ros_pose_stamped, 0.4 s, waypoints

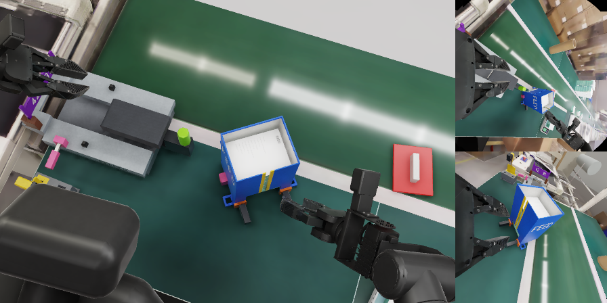R 342 -272 152, 32 61 -73, 33 -79 -52, 54. L 394 217 304, 37 -64 -67, -86 -51 1, 29. Camera 51 -217 1200, 32 11 -94, 34 -94 0
right_pose: {position: {x: 0.3421, y: -0.2716, z: 0.1525}, orientation: {x: -0.922, y: -0.108, z: -0.211, w: 0.305}}
right_gripper: {position: 0.0540}
left_pose: {position: {x: 0.3936, y: 0.2174, z: 0.3036}, orientation: {x: 0.794, y: -0.453, z: 0.351, w: 0.205}}
left_gripper: {position: 0.0287}

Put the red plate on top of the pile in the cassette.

right_pose: {position: {x: 0.4162, y: -0.4085, z: 0.1339}, orientation: {x: -0.933, y: -0.100, z: -0.286, w: 0.196}}
right_gripper: {position: 0.0536}
left_pose: {position: {x: 0.3936, y: 0.2172, z: 0.3038}, orientation: {x: 0.794, y: -0.453, z: 0.351, w: 0.205}}
left_gripper: {position: 0.0293}
